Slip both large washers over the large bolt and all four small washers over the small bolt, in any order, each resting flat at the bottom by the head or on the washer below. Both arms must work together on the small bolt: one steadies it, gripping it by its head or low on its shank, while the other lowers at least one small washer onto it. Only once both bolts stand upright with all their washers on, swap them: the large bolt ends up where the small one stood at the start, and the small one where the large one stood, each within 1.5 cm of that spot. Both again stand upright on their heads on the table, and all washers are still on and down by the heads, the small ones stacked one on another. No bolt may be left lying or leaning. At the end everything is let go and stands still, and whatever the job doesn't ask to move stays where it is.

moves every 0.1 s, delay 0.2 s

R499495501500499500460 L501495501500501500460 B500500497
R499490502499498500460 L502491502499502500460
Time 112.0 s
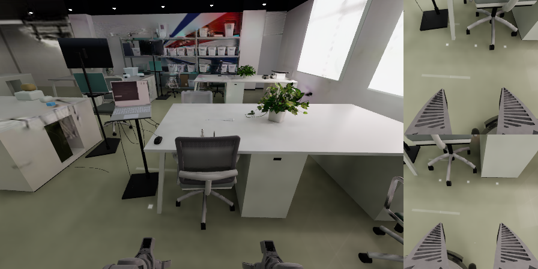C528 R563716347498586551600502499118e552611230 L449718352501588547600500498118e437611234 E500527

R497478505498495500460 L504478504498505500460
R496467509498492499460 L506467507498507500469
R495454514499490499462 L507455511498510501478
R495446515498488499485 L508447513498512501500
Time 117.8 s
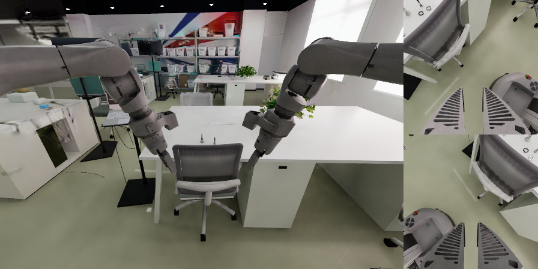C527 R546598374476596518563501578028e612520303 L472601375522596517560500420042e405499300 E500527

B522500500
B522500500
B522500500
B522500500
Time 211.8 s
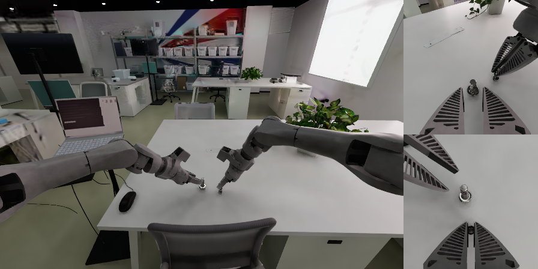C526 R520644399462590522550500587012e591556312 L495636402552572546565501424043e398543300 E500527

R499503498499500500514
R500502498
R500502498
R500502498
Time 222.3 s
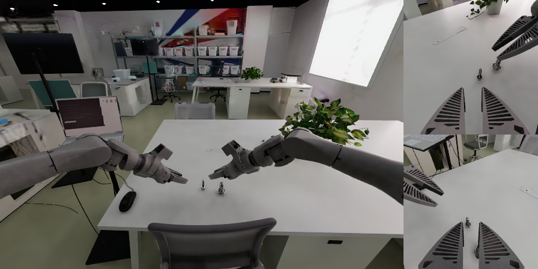C526 R515624398445569547566501575034e609565295 L479630395553572544564501423038e389540289 E500527

R555497492
R544495495
R537496496
R526498497
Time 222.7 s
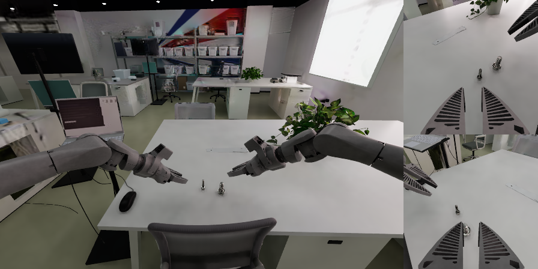C526 R535619396445570547566502575034e619560286 L479630395553572544564501423038e389540289 E500527

R518499498
R510501499
R506502499
R505502499
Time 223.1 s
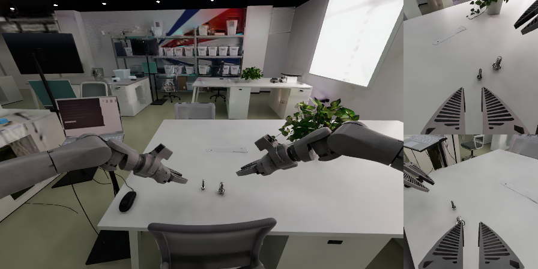C526 R543618395446570547566501575034e623558282 L479630395553572544564501423038e389540289 E500527

R505502500
R504502499
R504502499
R503502500
R502502500
hold
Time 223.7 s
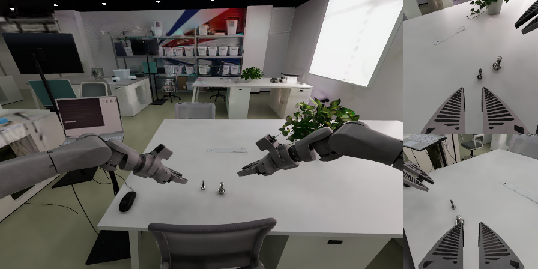C526 R544618395446570547567501575034e623557282 L479630395553572544564501423038e389540289 E500527

hold
hold
hold
hold
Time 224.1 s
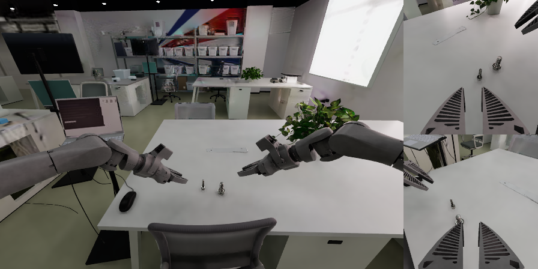C526 R544618395446570547567501575034e623557282 L479630395553572544564501423038e389540289 E500527

hold
hold
hold
hold
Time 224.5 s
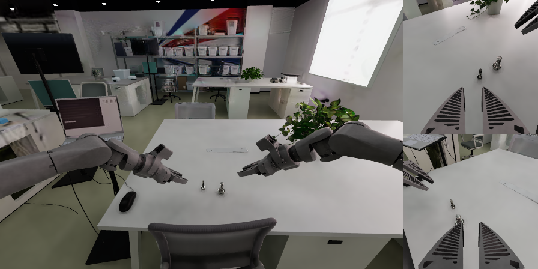C526 R544618395446570547567501575034e623557282 L479630395553572544564501423038e389540289 E500527

hold
hold
hold
hold
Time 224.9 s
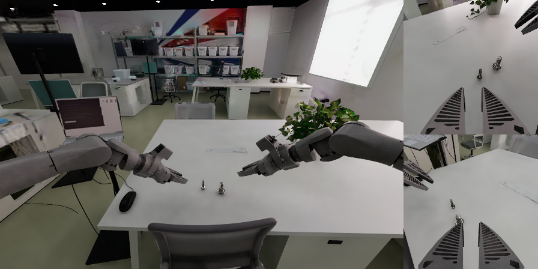C526 R544618395446570547567501575034e623557282 L479629395553572544564501423038e389540289 E500527

done
